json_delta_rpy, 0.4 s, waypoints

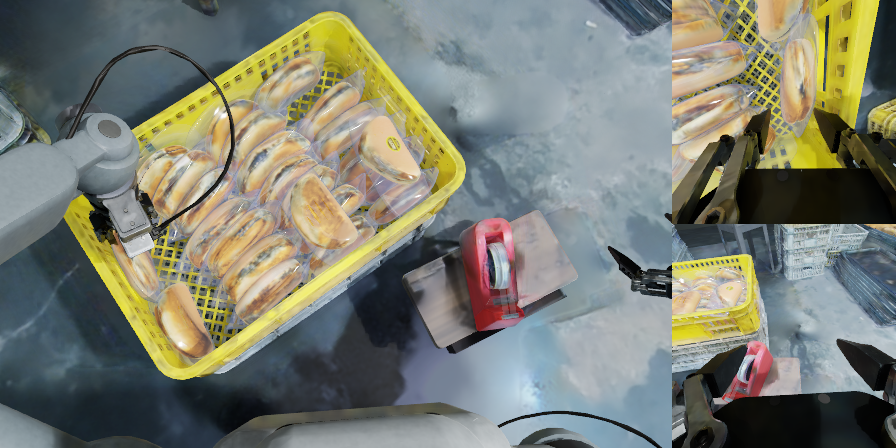R 301 -441 533, 75 32 -58, 41 -91 2, 101. L 384 346 404, -10 20 -97, -44 87 23, 51. Camera 142 14 1334, 24 -2 -97, -7 -100 0

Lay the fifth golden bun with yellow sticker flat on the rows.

{"left": {"position": {"x": -15.6, "y": 16.1, "z": -35.6}, "rotation": {"roll": 4.5, "pitch": 2.3, "yaw": -3.5}, "grip": 0.60}}
